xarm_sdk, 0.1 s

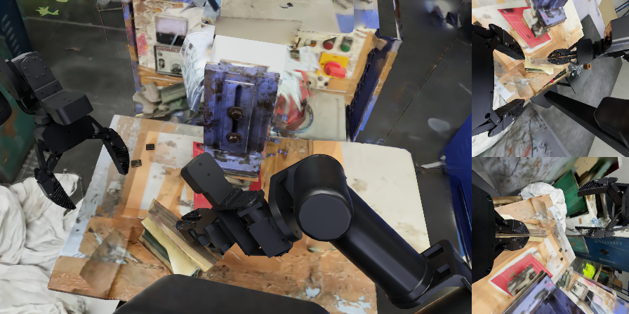R 393 110 113, 31 57 -76, 87 -49 0, 6. L 391 263 177, -34 -46 -82, -82 57 2, 101. Camera 3 1 855, 61 4 -79, 15 -99 6
right.set_servo_cartesian([392.9, 110.1, 113.5, -179.7, -40.4, 60.7])
right.set_gripper_position(50)
left.set_servo_cartesian([391.2, 263.0, 176.8, 178.4, -35.0, -123.9])
left.set_gripper_position(813)

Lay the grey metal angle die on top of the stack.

right.set_servo_cartesian([393.3, 126.9, 102.0, -180.1, -40.0, 61.2])
right.set_gripper_position(0)
left.set_servo_cartesian([391.1, 262.9, 176.7, 178.4, -35.0, -123.9])
left.set_gripper_position(811)
